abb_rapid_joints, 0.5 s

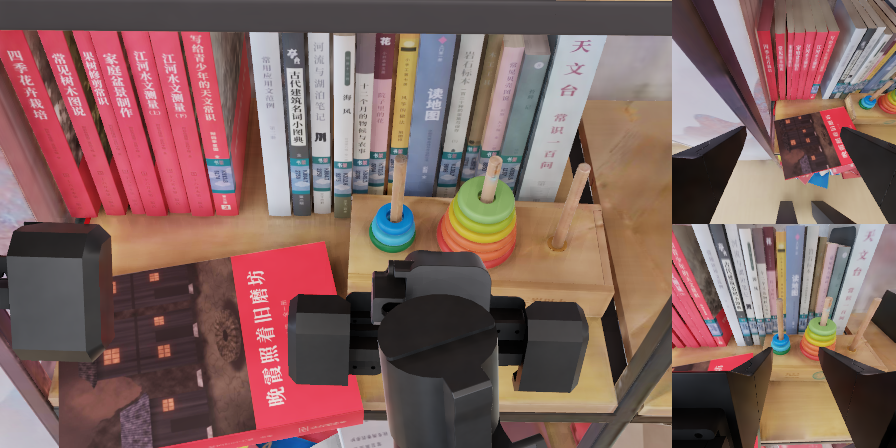R joints 20 81 47 13 20 8, 423 -87 142, 94 -2 -34, -2 -100 -1, 43. L joints -1 75 89 -55 -1 1, 359 176 269, 75 0 -66, -1 -100 -2, 86. Camera 105 -26 650, 58 1 -81, 1 -100 0
T_ROB_R: MoveAbsJ [20.1,81.3,46.7,13.1,19.9,7.8], vmax, fine, tool0;
T_ROB_R: g_MoveTo 42.8;
T_ROB_L: MoveAbsJ [-0.7,75.3,89.2,-54.9,-0.7,0.6], vmax, fine, tool0;
T_ROB_L: g_MoveTo 86.0;

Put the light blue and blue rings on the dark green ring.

T_ROB_R: MoveAbsJ [20.1,73.5,43.7,8.4,19.1,7.4], vmax, fine, tool0;
T_ROB_R: g_MoveTo 44.4;
